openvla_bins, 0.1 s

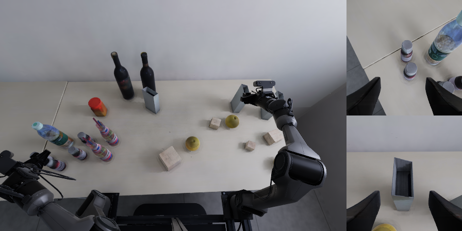R 393 -102 815, -3 -36 93, 100 -1 3, 67. L -521 190 595, -57 7 82, 51 -75 43, 64. Camera 861, 2 -48 -88

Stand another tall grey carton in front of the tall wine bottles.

128 126 140 128 128 128 173 128 128 128 128 128 128 167
